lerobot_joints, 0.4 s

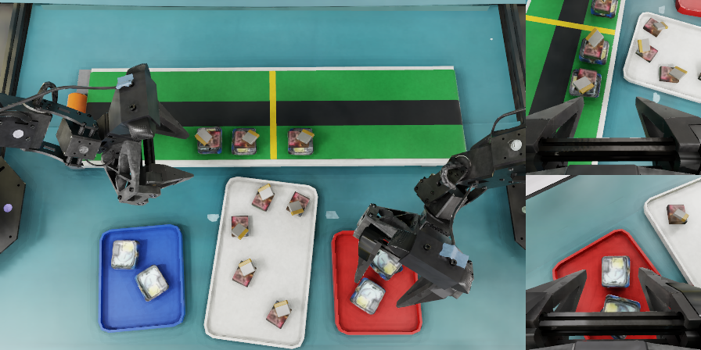R joints -5 4 57 87 41 -139, -110 -163 49, -62 39 -68, 53 85 1, 56. L joints 16 -7 57 59 -9 -57, 75 118 80, 7 -70 -71, -98 -17 7, 60. Camera -133 0 685, 28 0 -96, 0 -100 0
{"right_j1.pos": -5.0, "right_j2.pos": 3.8, "right_j3.pos": 57.1, "right_j4.pos": 87.1, "right_j5.pos": 41.1, "right_j6.pos": -139.2, "right_grip.pos": 86, "left_j1.pos": 15.8, "left_j2.pos": -6.8, "left_j3.pos": 57.2, "left_j4.pos": 58.5, "left_j5.pos": -9.2, "left_j6.pos": -56.9, "left_grip.pos": 92}

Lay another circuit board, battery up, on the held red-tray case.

{"right_j1.pos": -4.9, "right_j2.pos": 6.2, "right_j3.pos": 57.2, "right_j4.pos": 90.3, "right_j5.pos": 40.7, "right_j6.pos": -143.0, "right_grip.pos": 88, "left_j1.pos": -7.8, "left_j2.pos": -2.4, "left_j3.pos": 46.3, "left_j4.pos": 64.2, "left_j5.pos": 23.3, "left_j6.pos": -92.1, "left_grip.pos": 93}
